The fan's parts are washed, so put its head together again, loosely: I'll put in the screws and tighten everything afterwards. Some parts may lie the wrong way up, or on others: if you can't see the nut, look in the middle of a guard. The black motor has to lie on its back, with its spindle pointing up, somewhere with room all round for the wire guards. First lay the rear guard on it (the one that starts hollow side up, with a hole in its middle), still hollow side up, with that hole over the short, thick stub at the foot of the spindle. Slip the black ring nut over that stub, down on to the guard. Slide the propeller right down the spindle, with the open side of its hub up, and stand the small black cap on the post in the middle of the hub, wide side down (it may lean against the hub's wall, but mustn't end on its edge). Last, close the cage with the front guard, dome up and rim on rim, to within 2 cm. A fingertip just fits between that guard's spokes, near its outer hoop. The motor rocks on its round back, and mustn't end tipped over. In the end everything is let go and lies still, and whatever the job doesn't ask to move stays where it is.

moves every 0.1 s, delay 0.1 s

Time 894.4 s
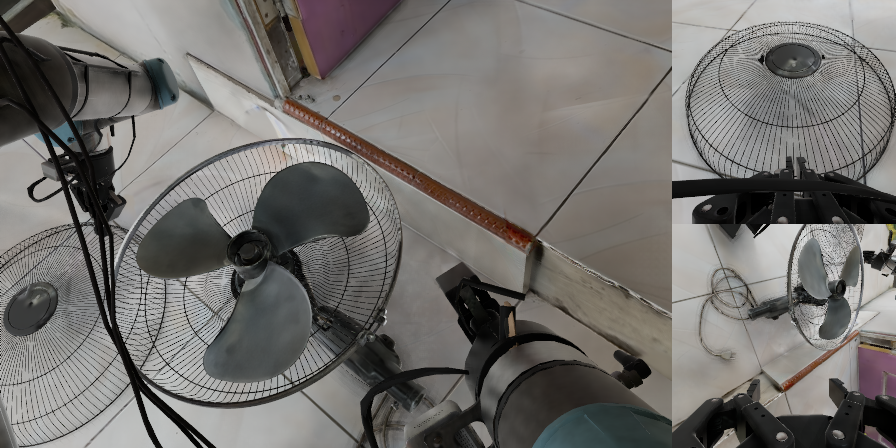C556 R509630300489580559456443570083 L339709394475585454413501549009

L499504497
L499504497
L498505497
L498505496
L498506496
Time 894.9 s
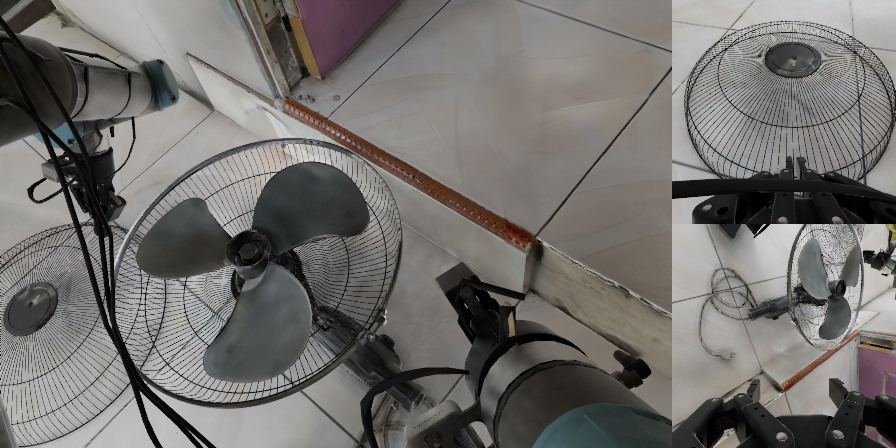C556 R509630300489580559456443570083 L339709393475585454413500549009

L499506496
L500500500
L500500500500500500500
L500499500
L500498500
L501498500
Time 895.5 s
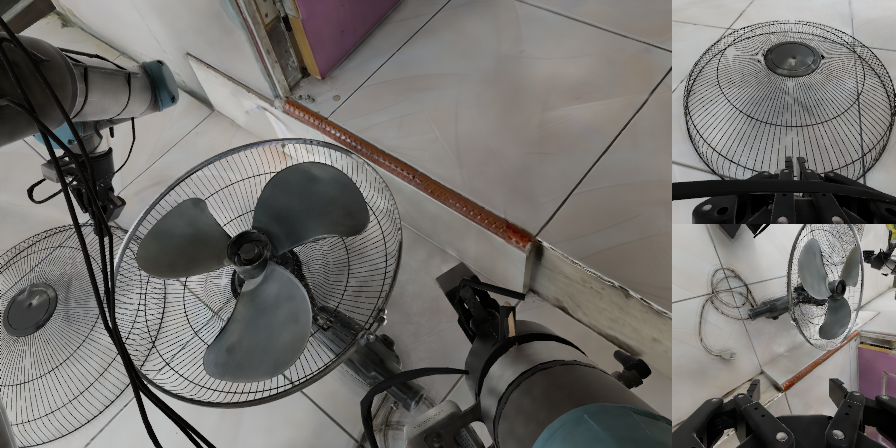C556 R509630300489580559456443570083 L339709393474585454413500549009

L501497500
L501497500
L501497500
L501497500
L501498500
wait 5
L498499501500499500500
L497498503500497500500
L495498504500496499500
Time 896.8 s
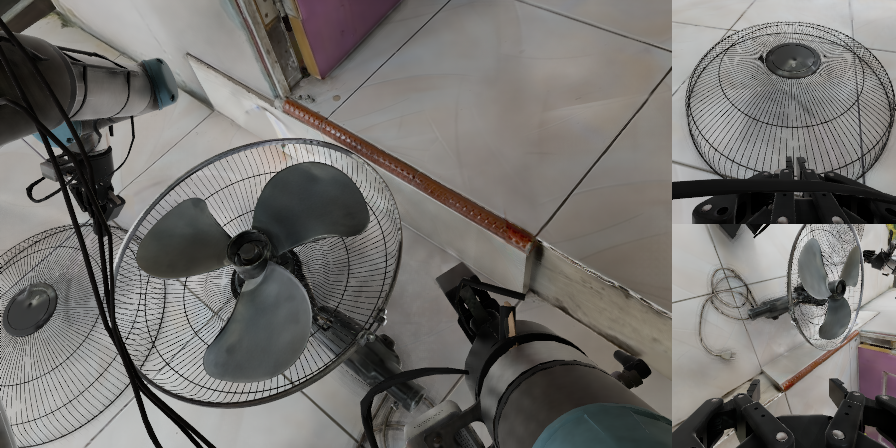C556 R509630300489580559456443570083 L339708393474585454413500549009

L493499504500495499500
L494501502499496499500
L495502501499497500500
L497502500
L498502500
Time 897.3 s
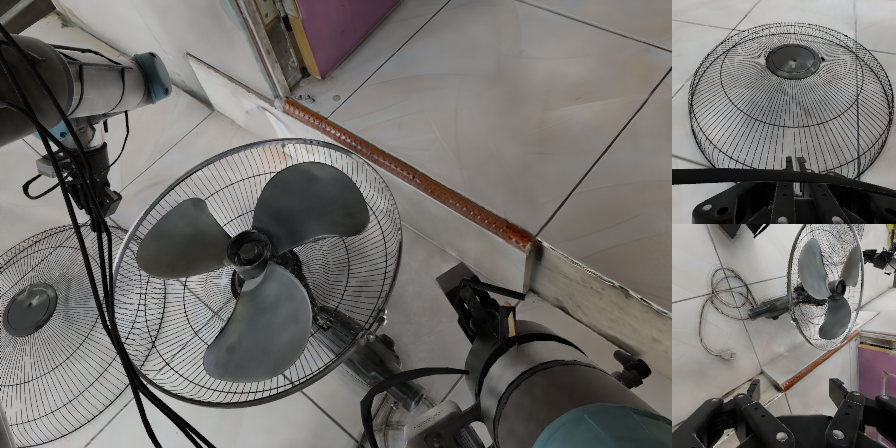C556 R509630300489580559456443570083 L338707395477585453411501546009

L498502500
L498502499
L498502499
L499502499
hold
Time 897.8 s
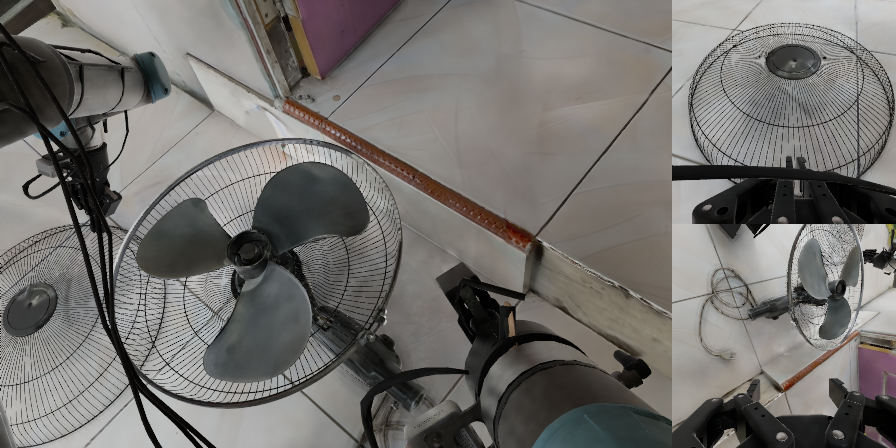C556 R509630300489580559456443570083 L338708395477585453411501545009

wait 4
L500500500
L500501499
L499502499
L499502498
L499503498
L499503498
L499504498
